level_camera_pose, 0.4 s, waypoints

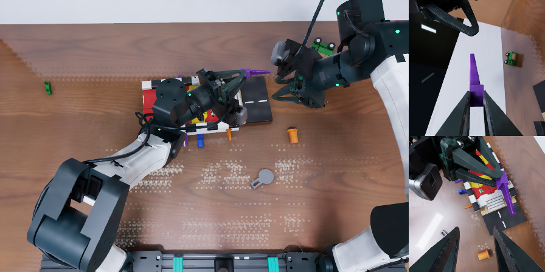R 145 532 306, -64 76 15, 27 4 96, 40. L 69 555 353, 84 0 54, 13 97 -20, 16. Camera 794, -2 93 35, 100 2 0
R536633326436576515527504596040 L517639338584500554513597480016

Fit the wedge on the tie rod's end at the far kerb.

R536633326436576515527504596038 L519639330588497547507600495000
